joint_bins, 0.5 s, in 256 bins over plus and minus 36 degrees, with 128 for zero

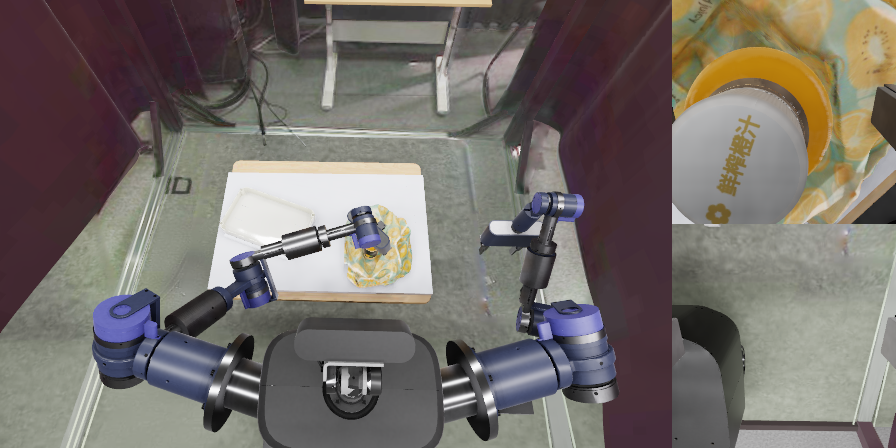R joints 117 -69 -67 -106 14 138 -5, 411 -475 185, 2 1 -100, 1 -100 -1, 90. L joints 35 105 -31 -60 -33 87 -29, 467 -88 118, 17 -19 -97, -73 -68 0, 90. Camera -122 16 1380, 46 2 -89, 2 -100 -1

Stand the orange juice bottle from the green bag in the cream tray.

128 128 128 128 128 128 128 254 126 125 135 128 123 124 126 245
